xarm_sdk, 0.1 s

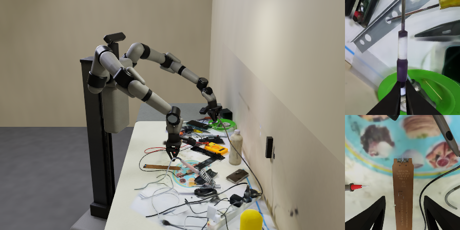R 419 -199 65, 0 0 -100, 22 -98 0, 47. L 497 339 78, 21 -4 -98, -88 43 -21, 6. Camera 938 -1578 827, -34 88 -34, 93 36 0
right.set_servo_cartesian([419.0, -199.1, 65.4, -179.8, -0.1, 12.8])
right.set_gripper_position(441)
left.set_servo_cartesian([496.6, 339.4, 78.3, -167.9, 3.5, -115.4])
left.set_gripper_position(53)

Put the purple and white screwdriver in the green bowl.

right.set_servo_cartesian([419.0, -198.9, 65.4, -179.7, -0.1, 12.8])
right.set_gripper_position(449)
left.set_servo_cartesian([491.4, 392.2, 79.0, -162.6, -2.6, -101.9])
left.set_gripper_position(0)
